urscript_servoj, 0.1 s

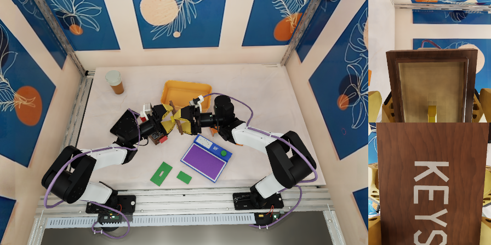R joints 32 87 45 32 -58 81, 260 13 229, 0 100 -9, -1 -9 -100, 76. L joints -30 81 26 60 30 -95, 292 42 223, 49 -87 6, 2 8 100, 93. Camera -172 -12 961, 51 0 -86, -2 -100 -2
servoj([0.5559, 1.5198, 0.7770, 0.5646, -1.0184, 1.4162]) # right
rq_move(47) # right
servoj([-0.5209, 1.4103, 0.4466, 1.0448, 0.5308, -1.6522]) # left
rq_move(1) # left

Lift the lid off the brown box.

servoj([0.5604, 1.5115, 0.7755, 0.5623, -1.0116, 1.4176]) # right
rq_move(62) # right
servoj([-0.5330, 1.4249, 0.4725, 1.0331, 0.5356, -1.6524]) # left
rq_move(15) # left
